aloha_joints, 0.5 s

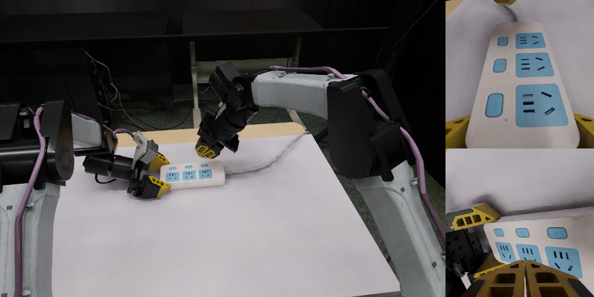R joints 28 134 116 -46 -25 50, 456 39 82, 16 55 -82, -24 -78 -57, 0. L joints 1 143 100 -52 68 95, 443 136 19, -1 -93 -37, -100 1 0, 69. Camera -106 51 550, 77 -9 -63, -11 -99 0
[0.020, 2.490, 1.749, -0.910, 1.192, 1.654, 0.74, 0.484, 2.345, 2.025, -0.804, -0.429, 0.880, 0.00]

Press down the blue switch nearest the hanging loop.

[0.020, 2.490, 1.749, -0.910, 1.192, 1.654, 0.61, 0.470, 2.292, 1.992, -0.807, -0.437, 0.852, 0.00]
